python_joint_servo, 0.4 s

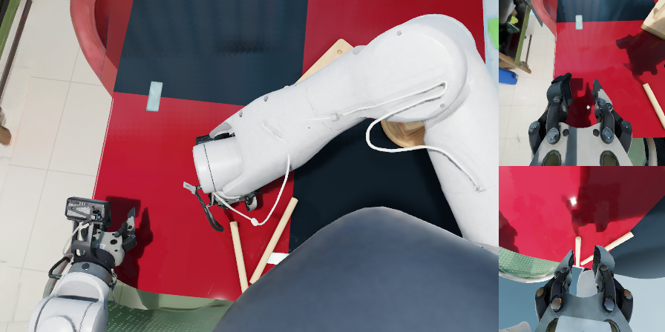R joints 31 -83 -52 -98 116 43 1, 350 -61 97, -4 2 -100, -35 -94 -1, 35. L joints 76 -50 -65 -108 50 -13 -37, 458 141 130, 60 -56 -57, -68 -73 0, 35. Camera 192 19 997, 22 -16 -96, -59 -81 0
right.servo_j([0.544, -1.454, -0.901, -1.704, 2.018, 0.757, 0.020])
right.gripper.move(0.035)
left.servo_j([1.319, -0.878, -1.141, -1.887, 0.881, -0.227, -0.650])
left.gripper.move(0.035)

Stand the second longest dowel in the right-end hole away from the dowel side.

right.servo_j([0.459, -1.534, -0.943, -1.602, 2.084, 0.711, 0.112])
right.gripper.move(0.036)
left.gripper.move(0.036)
